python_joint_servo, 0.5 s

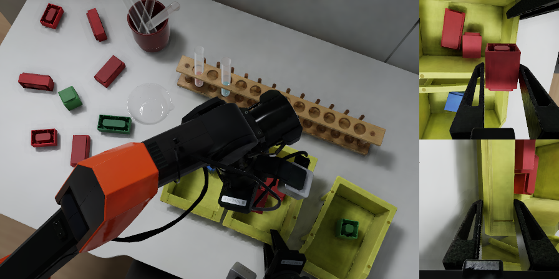R joints 46 124 -20 -73 -13 -62, 285 -44 43, 66 46 -59, 65 3 76, 27. L joints -38 136 -130 73 -18 44, 328 19 144, -10 -34 -93, -98 -12 15, 31. Camera 178 29 937, 25 12 -96, 42 -91 0
right.servo_j([0.808, 2.161, -0.345, -1.270, -0.223, -1.084])
right.gripper.move(0.027)
left.servo_j([-0.669, 2.380, -2.276, 1.272, -0.311, 0.775])
left.gripper.move(0.031)

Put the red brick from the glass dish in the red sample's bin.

right.gripper.move(0.014)
left.servo_j([-0.684, 2.445, -2.352, 1.306, -0.328, 0.850])
left.gripper.move(0.019)
